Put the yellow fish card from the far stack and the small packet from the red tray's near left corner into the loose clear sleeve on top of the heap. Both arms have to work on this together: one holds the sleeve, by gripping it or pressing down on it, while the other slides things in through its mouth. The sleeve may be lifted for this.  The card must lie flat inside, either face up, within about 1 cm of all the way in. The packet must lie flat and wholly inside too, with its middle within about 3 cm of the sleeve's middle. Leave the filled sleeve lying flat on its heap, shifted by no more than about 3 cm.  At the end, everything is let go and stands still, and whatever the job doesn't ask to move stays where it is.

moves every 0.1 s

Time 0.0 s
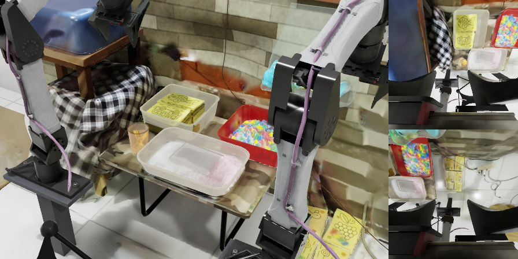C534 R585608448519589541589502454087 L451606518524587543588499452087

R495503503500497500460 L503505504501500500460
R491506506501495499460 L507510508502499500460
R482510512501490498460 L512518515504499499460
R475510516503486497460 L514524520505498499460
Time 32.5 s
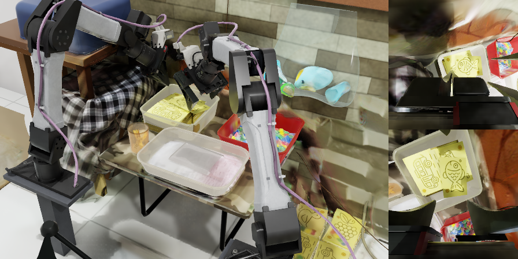C534 R504657528467580549575491566086 L480655555567564537567469433000

R498502504499498501500 L531479461503507497500
R496503508499496501500 L525478448500500497500
R493506510498494501500 L515479440497491497500
R493505508499494501500 L508488447496490498500
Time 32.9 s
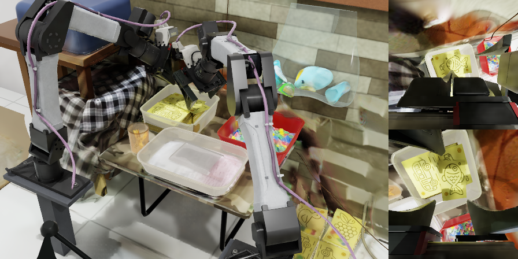C534 R503658531466581548574492566086 L485649545570561539566467433000

R494505507499493501500 L504493449494486498500
R494504507499493501500 L501499447492483499500
R495503507500493501500 L501500451492485500500
R497506503500495501500 L501500450493483499500
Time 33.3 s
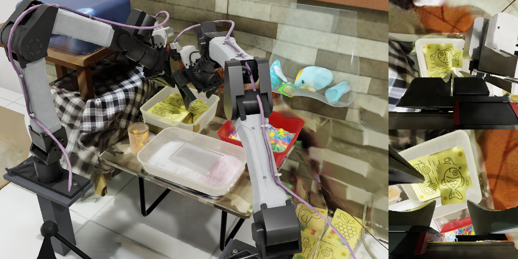C534 R501660533464581546572493569086 L485646534566561545574461445000

R499507500500496501500 L499506447492481499500
R499506500500496501500 L499509450492483500500
R500510498499496501500 L498509451492482499500
R501513497498497501500 L497511449492480499500
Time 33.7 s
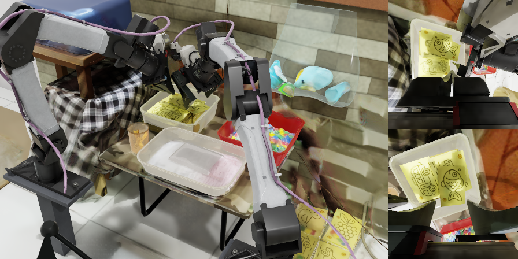C534 R501660535464580547571492570086 L485647523559563550581456461000

R502514497498497501500 L498511450493483499500
R503514497497497500500 L496510453494481498500
R504513497497497500500 L494510452494478498500
R505512498498497500500 L493510456495481499500
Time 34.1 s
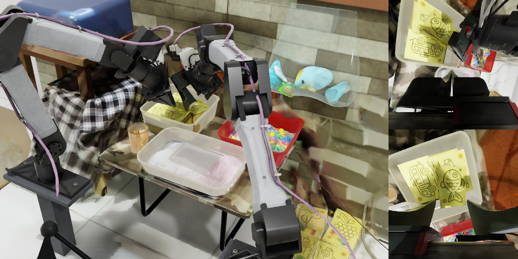C534 R501662535463581546571492570086 L486650509551567553585452479000

R505509499498497501500 L495512459497483498500
R505507499 L496515458498484498500
R504508500 L496518455499487499500
R503506499 L497520459500489499500
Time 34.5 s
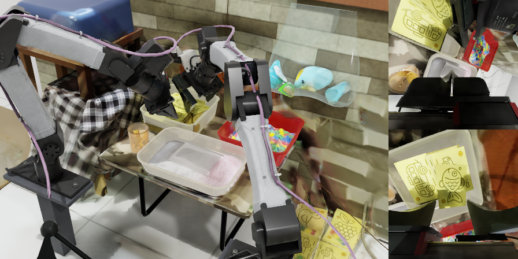C534 R501664535463581545571493570086 L488652498547568556585449491000

R503503499 L496522465501491500500
R503501499 L495525469502493502500
R503501499 L494524473502495503500
R502501499 L493521476503496503500
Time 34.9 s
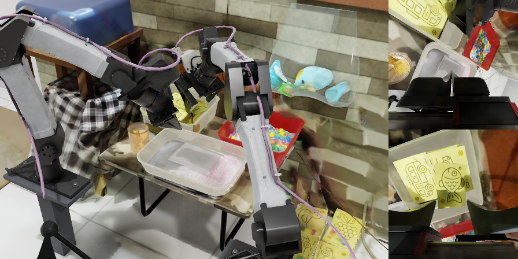C534 R502664535462581545570493571086 L490657491544569558585447498000

R501501499 L491517480503498503500
L490517482504499503500
L490517484504500503500
L491518484504501504500
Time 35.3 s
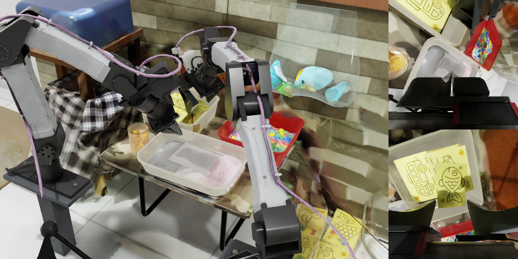C534 R502664535461581544569494572086 L490659489543569558585447500000

L491517484504501504500
L492517483504502503500
L492517483505502503500
L491515485505502503500
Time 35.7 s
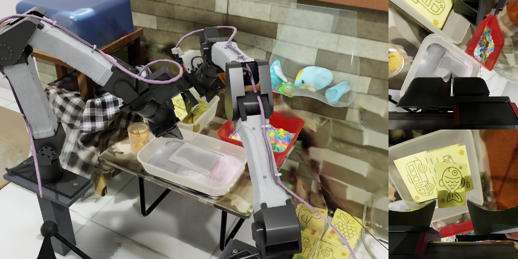C534 R502664535461581544569494572086 L491662488543569558585447501000

L490512486505502504500
L490509487504502503500
L490509487504502503500
L490509487504502503500
L490509487504502504500
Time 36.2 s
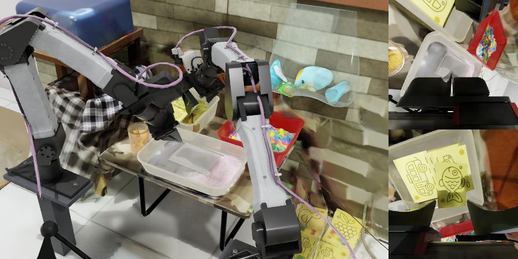C534 R502664535461581544569494572086 L490663487542569559585448500000

L492505490504501503500
L495502495503501501500
L496501498
L498500499
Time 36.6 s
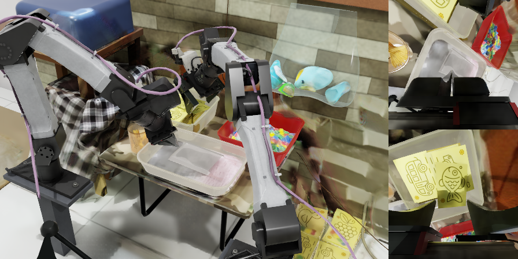C534 R502664535461581544569494572086 L488665485541568561587451498000

L501496499
L501496499
L501497499
L501497499
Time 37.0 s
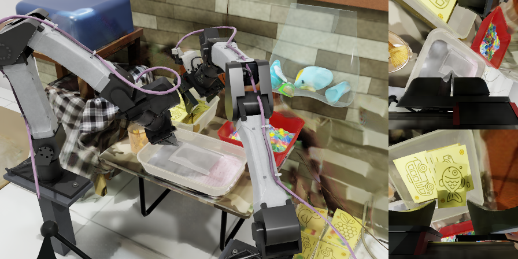C534 R502664535461581544569494572086 L488665484541568561586450497000

hold
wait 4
R501501500
R502501501499501501500
R504502501498501502500
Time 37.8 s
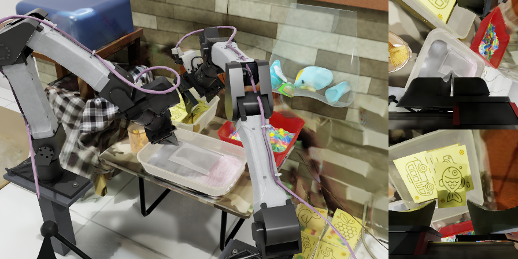C534 R502664535461581544569494572086 L488664484542568561586449497000

R505503501498501504500
R504504501497500506500
R502504500496500508500
R499504499496500509500
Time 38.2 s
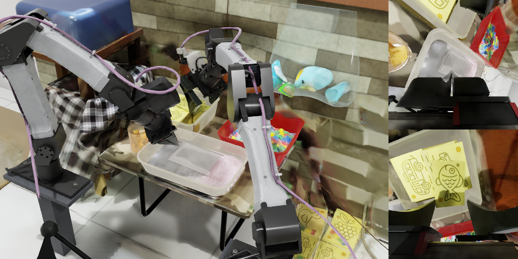C534 R504665536458580542570498572086 L488664484542568561586449497000

R497504498495500510500
R498505497495501510500
R498506497494501511500
R498507496494501510500
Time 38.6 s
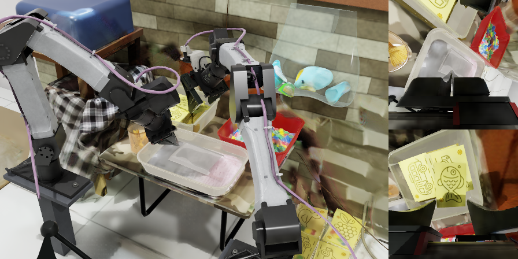C534 R503665536451578540569506572086 L488665484542568560586449497000

R498509497494501509500
R499509496495502506500
R500509496495502504500
R501509496495502503500
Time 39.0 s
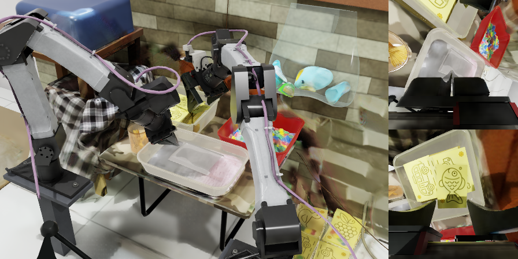C534 R503665536448576539568510572086 L488665484542568560586449497000

R501509496496502502500
R502508497496502502500
R503509497496502501500
R503509497497502501500
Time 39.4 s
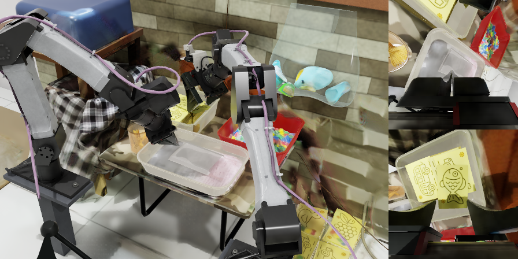C534 R502665536446575538568512572086 L488665484542568560586449497000

R503509497497502500500
R503509496497501499500
R504507496497501498500
R504507496497501498500
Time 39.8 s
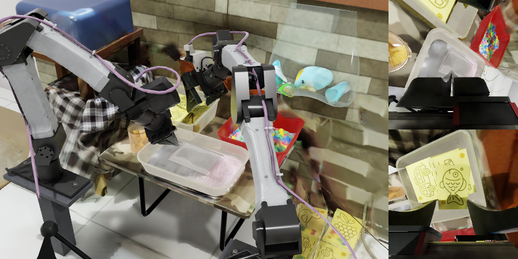C534 R502665536445574539568513572086 L488665484542568560586449497000

R504506497498501498500
R504506498498501498500
R504506498498501498500
R504506498
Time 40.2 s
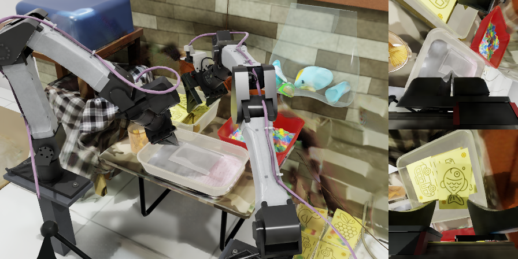C534 R502665535445575538568514572086 L488665484542568560586449497000

R503504500
R503504500
R502504500
R502504500
R502504500
R502503500501500498500
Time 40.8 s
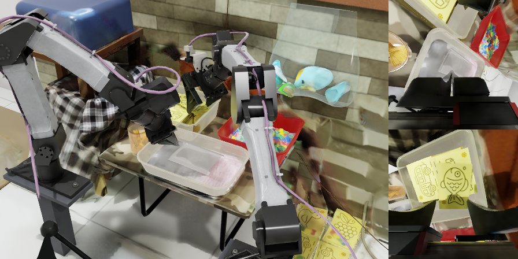C534 R502666535446575537568514572086 L488665484542568560586449497000

R501501501502499497500
R500499500504498496500
R498492503508497495500
R497489502508496495500
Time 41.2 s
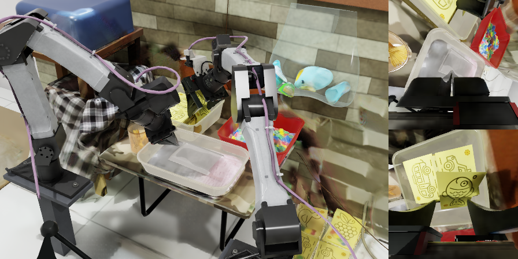C534 R503669535447576538568512572086 L488665484542568560586449497000

R497487503508496495500
R498488504508496495500
R499488505507496496500
R499488505506496496500
